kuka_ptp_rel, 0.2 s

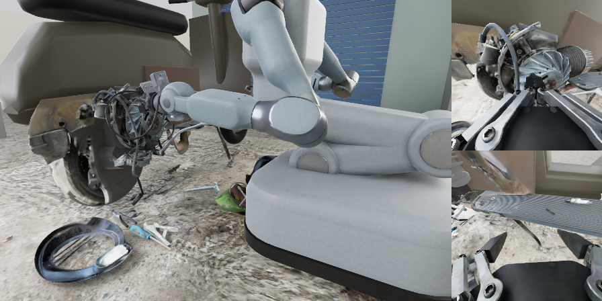R joints -97 48 70 105 28 -31 -46, 414 -456 371, 76 31 -58, 36 -93 -2, 101. L joints 95 -70 -46 -127 -33 20 16, 454 226 443, 92 -34 -18, -30 -93 21, 0. Camera -317 909 551, 49 -83 -26, -86 -51 -1

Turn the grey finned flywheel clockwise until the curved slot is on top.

L: PTP_REL {A1 -3.32, A2 0.20, A3 1.96, A4 1.04, A5 0.34, A6 1.39, A7 -1.36}
